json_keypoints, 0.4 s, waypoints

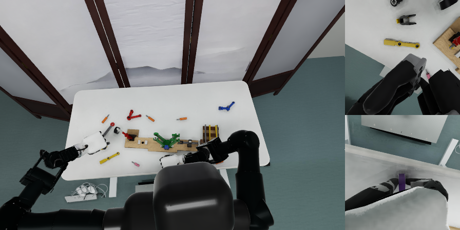R 268 18 14, 10 3 -99, -25 97 0, 9, tips -18 144 183, -14 174 188, -25 143 149, -46 148 144, -68 151 138. L 343 343 170, -8 -3 -100, 55 -84 -1, 19, tips 45 121 189, 45 181 194, 49 130 149, 69 135 140, 89 138 130. Camera -7 12 1143, 47 -3 -88, -7 -100 0
{"right": {"points": [255.2, 14.0, 133.0, 271.2, 3.6, 13.6, 264.1, 31.5, 13.7], "thumb": [-17.8, 144.3, 183.2], "index": [-13.8, 174.5, 188.2], "middle": [-25.0, 142.7, 149.4], "ring": [-46.4, 147.6, 143.6], "little": [-67.7, 150.8, 138.2]}, "left": {"points": [352.0, 347.3, 289.4, 353.7, 327.1, 169.6, 332.3, 359.5, 170.1], "thumb": [44.5, 121.3, 188.9], "index": [45.2, 181.1, 194.5], "middle": [49.4, 130.4, 148.5], "ring": [69.4, 134.5, 140.3], "little": [89.4, 138.0, 129.5]}}

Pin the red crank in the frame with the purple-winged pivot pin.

{"right": {"points": [255.1, 12.8, 166.4, 270.0, 7.4, 47.1, 265.1, 26.8, 47.3], "middle": [-25.0, 142.7, 149.3]}, "left": {"points": [352.9, 347.6, 289.2, 354.9, 324.7, 169.4, 330.9, 361.9, 170.1], "thumb": [44.6, 122.1, 188.8], "index": [45.3, 180.2, 194.5]}}
